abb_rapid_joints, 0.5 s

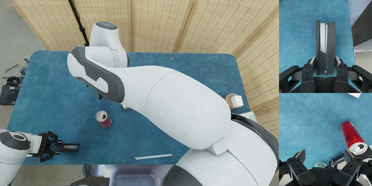R joints 25 32 16 -89 18 115 30, 478 240 203, -31 29 -90, -69 -72 1, 83. L joints 18 -2 25 -165 -30 145 113, 224 407 44, 3 -39 -92, -100 -5 -1, 38. Camera 209 17 840, 40 1 -92, 9 -100 2
T_ROB_R: MoveAbsJ [25.4,32.0,15.9,-89.0,18.3,115.5,29.6], vmax, fine, tool0;
T_ROB_R: g_MoveTo 82.8;
T_ROB_L: MoveAbsJ [18.2,-1.7,25.5,-165.3,-30.1,144.9,113.3], vmax, fine, tool0;
T_ROB_L: g_MoveTo 37.6;

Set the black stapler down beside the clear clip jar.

T_ROB_R: g_MoveTo 83.1;
T_ROB_L: MoveAbsJ [17.8,5.4,24.9,-162.6,-35.7,147.0,120.6], vmax, fine, tool0;
T_ROB_L: g_MoveTo 0.4;
